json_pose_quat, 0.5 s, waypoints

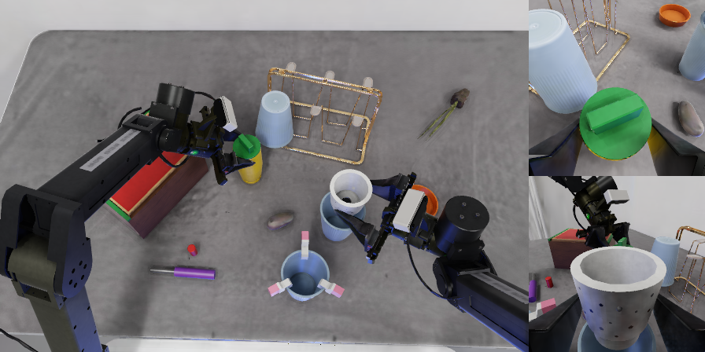R 304 -130 163, 49 86 -14, 87 -49 0, 62. L 428 61 110, 20 -74 -65, -96 -27 1, 55. Camera 1 -6 864, 44 3 -90, 2 -100 -3
{"right": {"position": [0.304, -0.130, 0.163], "rotation": [0.329, -0.654, -0.380, -0.566], "gripper": 0.062}, "left": {"position": [0.428, 0.061, 0.110], "rotation": [0.258, 0.726, -0.545, 0.331], "gripper": 0.055}}

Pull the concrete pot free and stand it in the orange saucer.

{"right": {"rotation": [0.329, -0.654, -0.379, -0.566], "gripper": 0.021}, "left": {"position": [0.427, 0.061, 0.111], "rotation": [0.256, 0.727, -0.546, 0.329], "gripper": 0.076}}
